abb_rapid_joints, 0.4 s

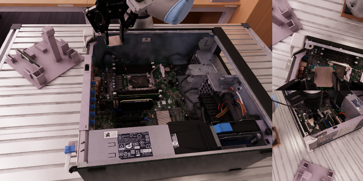R joints 46 -114 129 -104 -91 -57, 307 -116 170, 0 1 -100, -22 98 1, 40. Camera 738 -127 483, -60 13 -79, 12 99 7
MoveAbsJ [46.0,-114.1,129.2,-103.9,-91.1,-56.8], vmax, fine, tool0;
g_MoveTo 39.6;

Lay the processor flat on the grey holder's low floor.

MoveAbsJ [42.6,-114.0,127.4,-102.3,-91.2,-63.0], vmax, fine, tool0;
g_MoveTo 0.4;
